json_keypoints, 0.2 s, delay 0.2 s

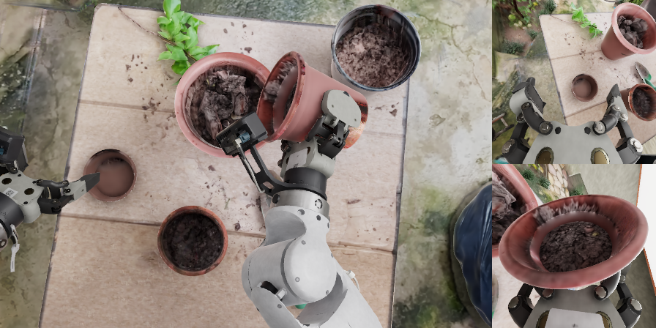R 487 -45 180, 94 -7 -34, 26 -49 83, 109. L 372 321 118, 74 -33 -59, -25 -94 21, 120. Camera 294 41 891, 14 0 -99, 14 -99 1
{"right": {"points": [374.6, -36.0, 221.1, 470.4, -12.9, 127.1, 504.0, -76.7, 233.9]}, "left": {"points": [283.6, 360.3, 188.6, 354.5, 254.7, 132.7, 389.6, 387.1, 102.9]}}

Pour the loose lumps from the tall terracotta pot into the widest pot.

{"right": {"points": [367.2, -71.3, 194.1, 470.8, -37.0, 127.3, 491.0, -101.8, 184.0]}, "left": {"points": [283.4, 360.3, 188.5, 354.5, 254.7, 132.7, 389.6, 387.1, 102.9]}}
